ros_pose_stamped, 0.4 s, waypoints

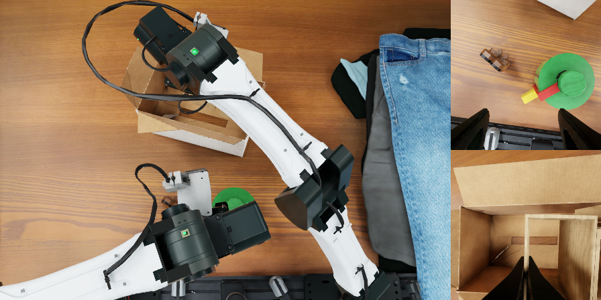R 406 62 199, 45 -5 -89, -31 -95 -10, 3. L 133 64 174, 36 2 -93, 16 -99 4, 62. Camera 29 35 866, 32 -3 -95, -1 -100 2
right_pose: {position: {x: 0.4059, y: 0.0616, z: 0.1993}, orientation: {x: -0.959, y: 0.165, z: -0.231, w: 0.012}}
right_gripper: {position: 0.0028}
left_pose: {position: {x: 0.1327, y: 0.0636, z: 0.1745}, orientation: {x: 0.979, y: 0.082, z: 0.186, w: 0.005}}
left_gripper: {position: 0.0615}

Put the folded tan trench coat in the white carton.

right_pose: {position: {x: 0.4120, y: 0.0523, z: 0.1793}, orientation: {x: -0.969, y: 0.156, z: -0.191, w: 0.008}}
right_gripper: {position: 0.0000}
left_pose: {position: {x: 0.1330, y: 0.0681, z: 0.1714}, orientation: {x: 0.979, y: 0.074, z: 0.191, w: -0.012}}
left_gripper: {position: 0.0622}
